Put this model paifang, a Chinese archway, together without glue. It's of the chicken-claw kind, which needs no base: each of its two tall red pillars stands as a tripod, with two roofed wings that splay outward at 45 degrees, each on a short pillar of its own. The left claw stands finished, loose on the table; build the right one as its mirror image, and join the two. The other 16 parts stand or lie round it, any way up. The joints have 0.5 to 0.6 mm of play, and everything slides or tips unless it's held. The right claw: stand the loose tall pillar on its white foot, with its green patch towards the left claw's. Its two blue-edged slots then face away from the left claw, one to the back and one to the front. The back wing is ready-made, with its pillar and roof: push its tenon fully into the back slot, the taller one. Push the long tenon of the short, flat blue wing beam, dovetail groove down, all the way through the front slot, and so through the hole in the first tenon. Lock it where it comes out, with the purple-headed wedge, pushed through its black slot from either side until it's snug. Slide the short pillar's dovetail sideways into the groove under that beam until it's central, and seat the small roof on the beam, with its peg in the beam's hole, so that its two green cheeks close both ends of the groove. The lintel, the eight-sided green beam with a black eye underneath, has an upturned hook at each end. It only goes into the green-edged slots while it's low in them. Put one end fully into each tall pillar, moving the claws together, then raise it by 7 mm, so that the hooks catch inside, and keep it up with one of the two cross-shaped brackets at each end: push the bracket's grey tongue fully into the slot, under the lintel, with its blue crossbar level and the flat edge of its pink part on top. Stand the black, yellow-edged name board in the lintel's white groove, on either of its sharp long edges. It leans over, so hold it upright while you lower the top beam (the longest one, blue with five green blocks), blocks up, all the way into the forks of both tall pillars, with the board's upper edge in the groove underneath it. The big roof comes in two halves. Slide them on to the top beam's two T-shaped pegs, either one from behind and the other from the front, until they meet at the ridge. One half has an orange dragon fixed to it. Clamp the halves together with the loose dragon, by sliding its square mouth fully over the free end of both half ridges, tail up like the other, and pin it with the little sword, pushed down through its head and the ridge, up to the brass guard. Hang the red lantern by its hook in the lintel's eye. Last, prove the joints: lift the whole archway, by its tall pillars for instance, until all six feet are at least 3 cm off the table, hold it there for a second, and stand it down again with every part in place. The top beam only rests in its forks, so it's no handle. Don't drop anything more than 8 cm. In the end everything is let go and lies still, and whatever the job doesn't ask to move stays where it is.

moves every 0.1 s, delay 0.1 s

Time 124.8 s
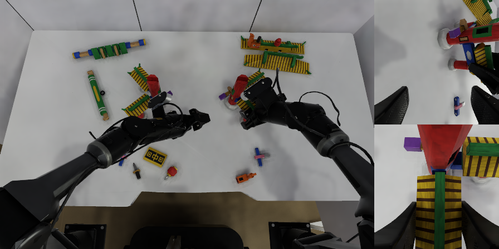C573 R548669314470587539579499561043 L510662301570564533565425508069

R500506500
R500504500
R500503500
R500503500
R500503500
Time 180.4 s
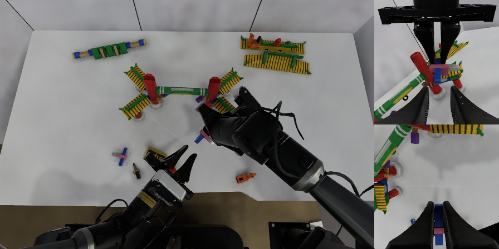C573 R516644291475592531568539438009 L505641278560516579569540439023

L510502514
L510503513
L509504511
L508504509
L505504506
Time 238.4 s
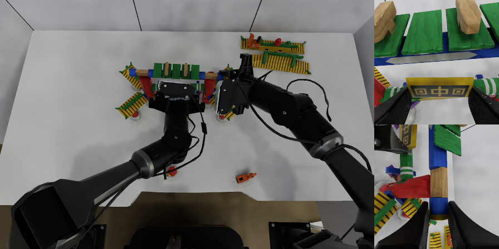C573 R524640325453563562503431572020 L495654324498553585599510496063

L500487506503500498490
L500487505503500498490
L499488505503500499490
L499490503
L499492502
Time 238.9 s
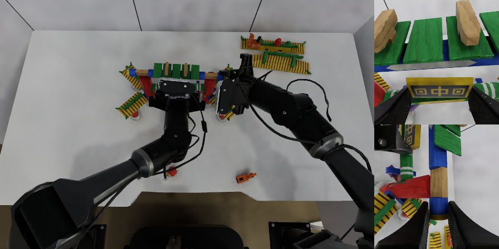C573 R524640325453563562503431572020 L495653325498552585600509496063

L499494500
L500496500
L500497499
L500498499
hold
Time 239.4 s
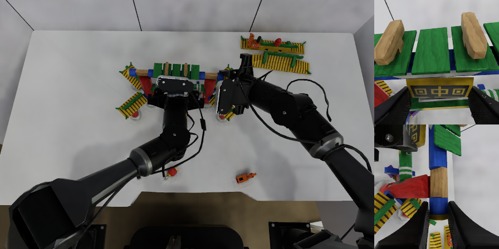C573 R524640325453563562503431572020 L494651326498551586600509497063

hold
hold
hold
L502501500499499500490
L504502500498497500490
L503504500498497500490
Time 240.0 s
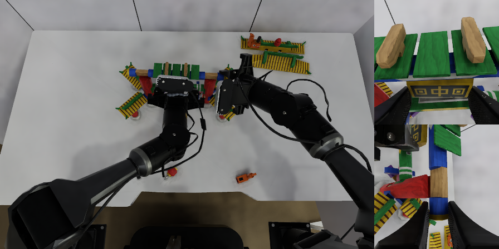C573 R524640325453563562503431572020 L494650326498551586600508497063

L501510499498498501490
L500513499498499502490
L500513499
L501511499
L502510499
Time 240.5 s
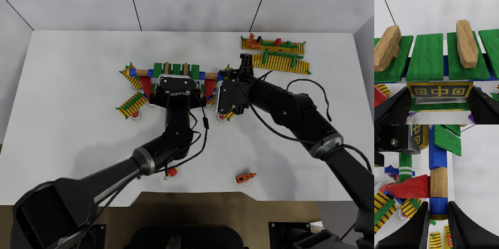C573 R524640325453563562503431572020 L495651326497551586600508498063

L503508499
L503507499
L501507500499499498490
L499507500499499496490
L499508500499499495490
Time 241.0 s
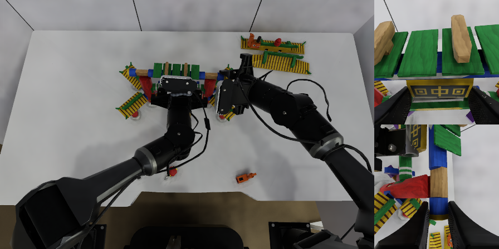C573 R524640325453563562503431572020 L496651326497551586600506499063

L499510500498500494490
L497509500498500495490
L497508500499500496490
L497506500
L498506500
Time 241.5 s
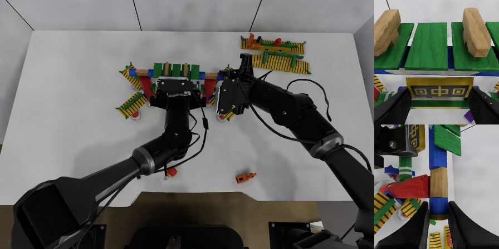C573 R524640325453563562503431572020 L496653326500552586600501500063

L498506500
L498505499
L498505499
L499505499
L499505499
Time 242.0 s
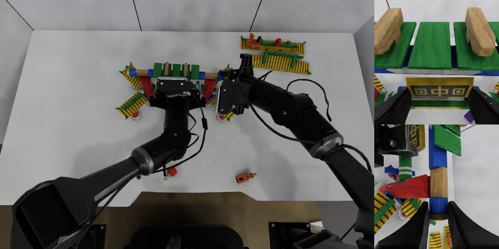C573 R524640325453563562503431572020 L495653326500551586600499500063

L499504499
L499504499
L499504500
L499504500
L499503500
L500503499
L500503499
L500503500
L499503500
L499503500
L500503499
L500502499
L500502499
L499502500
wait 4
L500500500
L500499500
L500497500
L500496500
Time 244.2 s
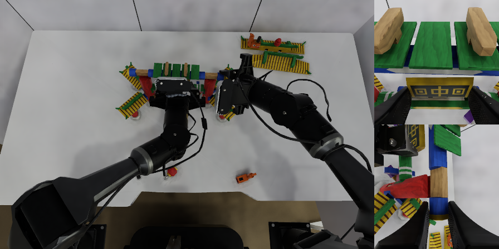C573 R524640325453563562503431572020 L495653326501551586600499499063

L500496500
L500496500
L500496500
L500496500
L500496500
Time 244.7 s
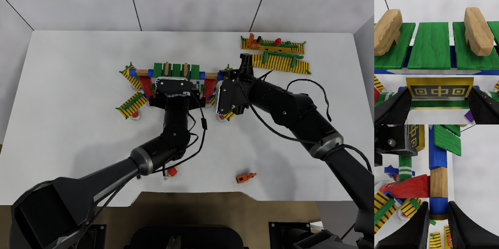C573 R524640325453563562503431572020 L495653326501552586600501499063

L500496501
L500496501
L500497501
L500497501
L500497501
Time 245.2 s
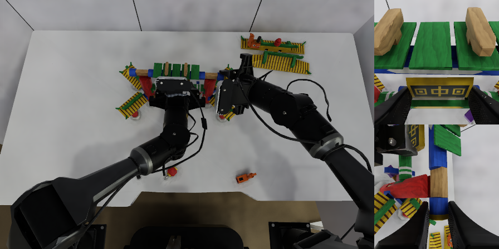C573 R524640325453563562503431572020 L495653326501552585600500499063

L500497501
L500497501
L500497501
L500498501
L500498500
L500498500
L500498500
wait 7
L501496500
L501494500
L501492500
L501490500
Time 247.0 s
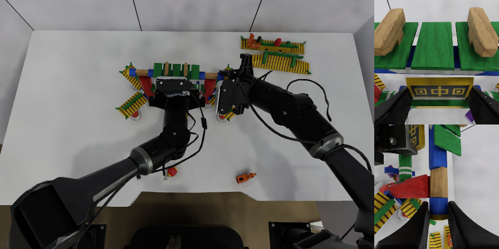C573 R524640325453562562503431572020 L495653326500553585600501500063

L501491500
L502491501
L502492501
L502492501
L502493501
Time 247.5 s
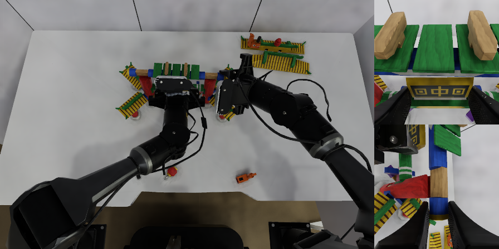C573 R524640325453562562503431572020 L495652326500553585600501500063

L502492501
L502493501
L501496500
hold
hold
hold
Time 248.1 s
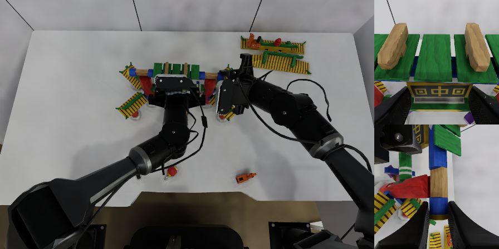C573 R524640325453562562503431572020 L495651326500552585600500500063

hold
L500502499500500505490
L499504499500500511490
L499504499500500510490
L499506499499500506490
L500507500
L501507500
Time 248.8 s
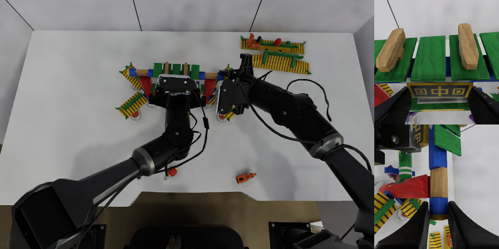C573 R524640325453562562503431572020 L495650326496551586600508500063

L501506500
L501506501
L501505500
L500503500
hold
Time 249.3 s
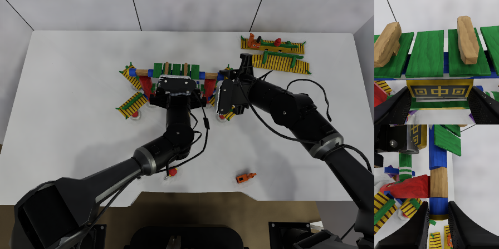C573 R524640325453562562503431572020 L495651326496552585600509500063

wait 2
L499500501
L498500501
L498502501
L499504501
L499506501
L499507501
L500505501
L502503500
L503502500
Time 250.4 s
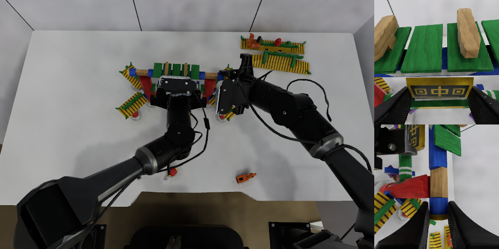C573 R524640325453562562503431572020 L495653326495552585600509500063

L504501500
L502501501500501498490
L501501501500501496490
L501502501500501494490
L500503501500501493490
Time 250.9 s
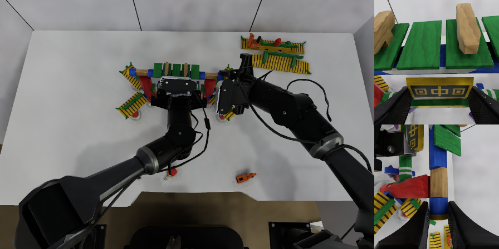C573 R524640325453562562503431572020 L495653326495553585600508501063

L499503501500501494490
L498503500500501495490
L499503500500502497490
L500503500500502498490
L500502500
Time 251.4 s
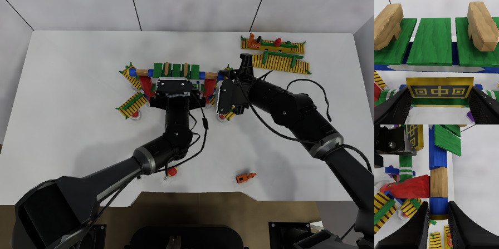C573 R524640325453562562503431572020 L495654326498552585600502501063

L500502500
L500502500
L500502500
hold
hold
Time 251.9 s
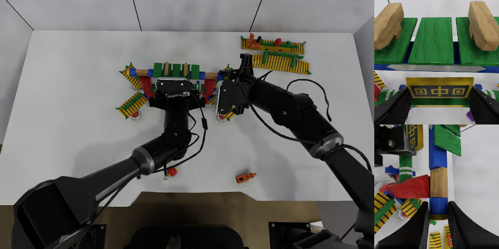C573 R524640325453562562503431572020 L495654326499552585600501500063

hold
hold
hold
R501500503500499500490
R502500505500498501490
R501501506500497501490
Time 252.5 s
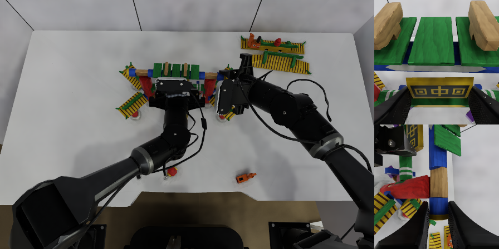C573 R524639326452562562503430572020 L495654326500552585600500500063

R502503507500496500490
R500504506499497500490
R500506504
R499505503
R499505502
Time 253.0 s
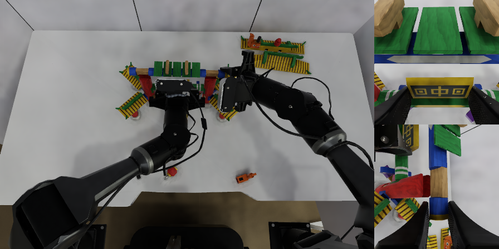C573 R525639327450561562502430571020 L495654326500552585600500500063

R499505502
R500505502
R500504501
R500502501
hold
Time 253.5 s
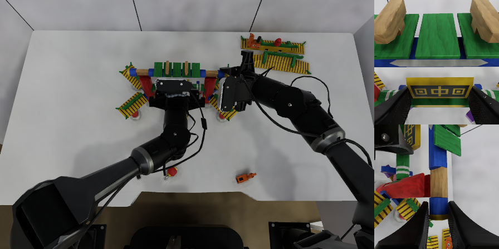C573 R525640327450562561501431572020 L495654326500552585600500500063

hold
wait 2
R501502500
R501502499
R501504499
R500505499
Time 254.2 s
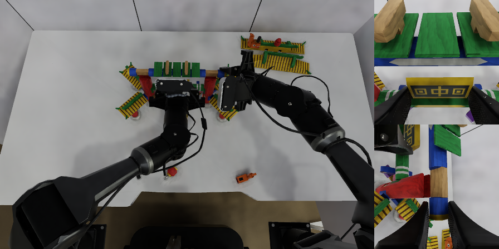C573 R524640328449561561501430572020 L495654326500552585600500500063

R501507499
R501508499
R501509500
R502509500
R502509500
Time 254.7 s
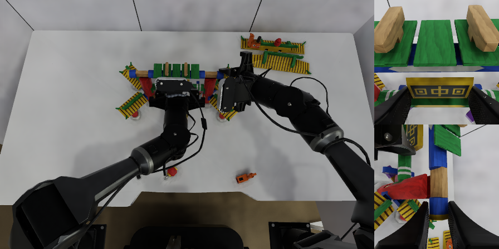C573 R524641327449562560501431572020 L495654326500552585600500500063

R502510500
R502511500
R502512500
R501511500
R501512500
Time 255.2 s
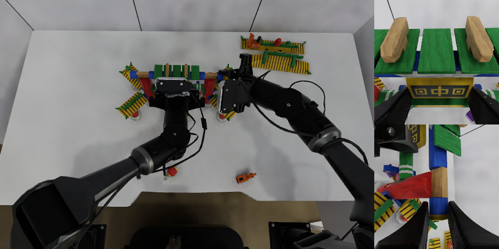C573 R524643328449561561502430571020 L495654326500552585600500500063

R501513499
R501514498
R501515498
R501514499
R501514499
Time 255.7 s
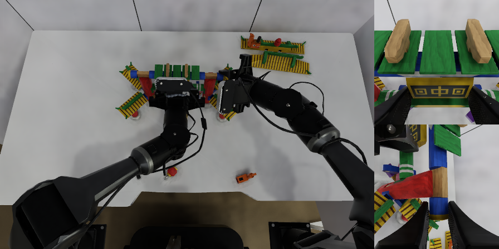C573 R524644328449561561502430571020 L495654326500552585600500500063

R502513499
R502513499
R502513499
R502514499
R501512499
R501508499
hold
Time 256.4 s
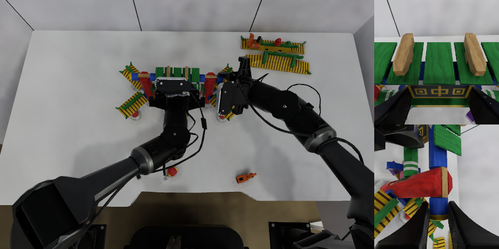C573 R525647328450562561502431572020 L495654326500552585600500500063

R500502499
hold
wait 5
R500501499499500500519 L500500500500500500514
R500501499499500500519 L500500500500500500513
R500501499500500500514 L500500500500500500510
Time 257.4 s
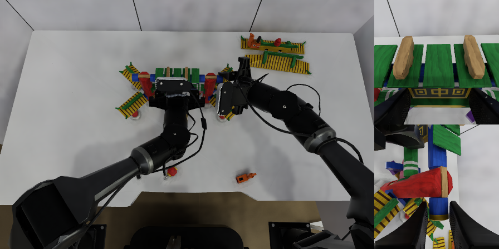C573 R525648327451563561502431573030 L495654326500552585600501500070

R499495500 L501497501
R499492501 L501496501
R499492502 L501496501
R499492502 L501496501
R503487497 L501492494
